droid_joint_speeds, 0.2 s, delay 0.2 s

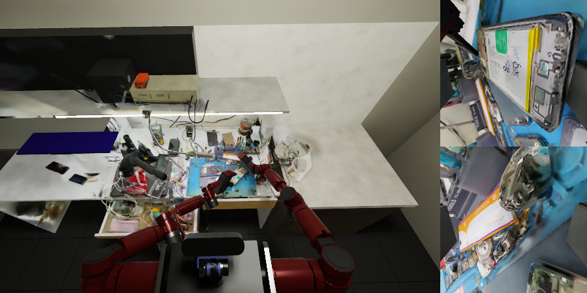R joints -26 96 143 5 -51 13 53, 730 -195 56, 72 19 -67, -45 -61 -65, 77. L joints -131 -127 146 -23 6 24 61, 581 -104 54, 56 -58 -60, -42 43 -80, 78. Camera -70 -20 1186, 64 -1 -77, -2 -100 -1

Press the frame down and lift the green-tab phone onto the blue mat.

[0.00, 0.00, 0.00, 0.00, 0.00, 0.00, 0.00, 0.00, 0.14, 0.07, 0.00, -0.19, 0.30, -0.03, -0.23, 0.02]
